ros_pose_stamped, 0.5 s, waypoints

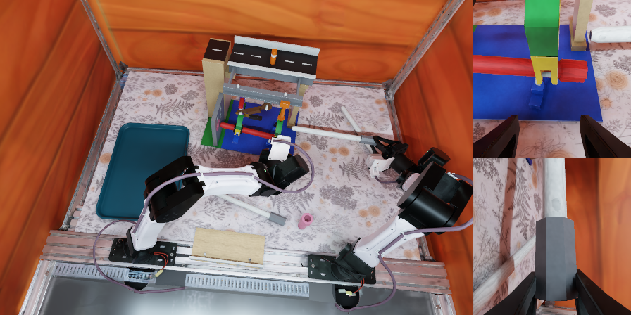R 408 -424 109, 83 52 -21, 23 2 97, 28. L 335 -86 111, 85 -8 -52, -10 -99 -2, 49. Camera -135 19 940, 47 2 -88, 8 -100 2
right_pose: {position: {x: 0.4076, y: -0.4239, z: 0.1088}, orientation: {x: 0.411, y: 0.659, z: 0.568, w: 0.272}}
right_gripper: {position: 0.0281}
left_pose: {position: {x: 0.3345, y: -0.0859, z: 0.1108}, orientation: {x: 0.870, y: -0.049, z: 0.491, w: 0.018}}
left_gripper: {position: 0.0486}

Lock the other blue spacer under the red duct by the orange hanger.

right_pose: {position: {x: 0.4075, y: -0.4199, z: 0.1018}, orientation: {x: 0.417, y: 0.653, z: 0.583, w: 0.243}}
right_gripper: {position: 0.0000}
left_pose: {position: {x: 0.3346, y: -0.0855, z: 0.1105}, orientation: {x: 0.872, y: -0.050, z: 0.487, w: 0.016}}
left_gripper: {position: 0.0496}
